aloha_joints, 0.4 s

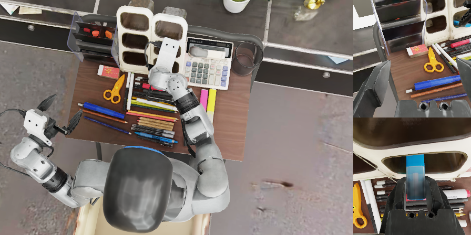R joints -60 8 22 36 93 42 -78, 345 44 67, 40 7 -91, -12 -98 -13, 24. L joints 19 23 72 -37 -16 49 -83, 174 282 170, 90 -33 -28, -34 -94 3, 84. Camera 46 -43 1014, 17 2 -99, 16 -99 1
[0.325, 0.397, 1.254, -0.651, -0.275, 0.860, -1.452, 1.00, -1.044, 0.133, 0.384, 0.631, 1.630, 0.736, -1.356, 0.28]

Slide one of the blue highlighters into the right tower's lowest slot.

[0.325, 0.397, 1.254, -0.651, -0.275, 0.860, -1.452, 1.00, -1.057, 0.136, 0.386, 0.643, 1.627, 0.734, -1.360, 0.22]
